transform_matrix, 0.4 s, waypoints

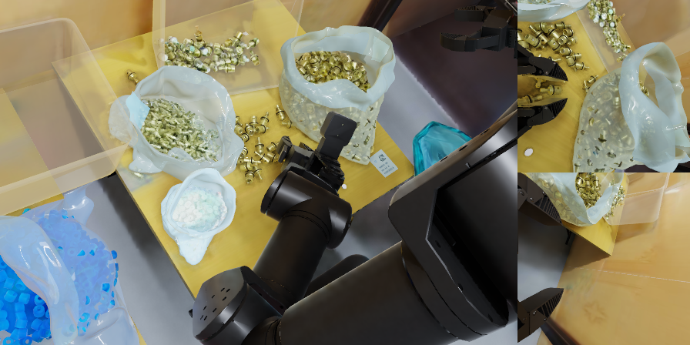R 376 -450 192, 77 29 -56, 36 -93 1, 94. L 325 -31 47, 62 -46 -64, -70 -69 -18, 29. Camera 51 522 884, 26 -46 -85, -56 -79 25
right matrix: 0.522 0.359 0.774 0.376 0.210 -0.933 0.291 -0.450 0.827 0.010 -0.563 0.192; gripper: 0.094
left matrix: 0.361 -0.700 0.616 0.325 -0.555 -0.692 -0.462 -0.031 0.750 -0.175 -0.638 0.047; gripper: 0.029

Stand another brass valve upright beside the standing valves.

left matrix: 0.362 -0.697 0.619 0.327 -0.552 -0.695 -0.460 -0.030 0.751 -0.175 -0.636 0.023; gripper: 0.030
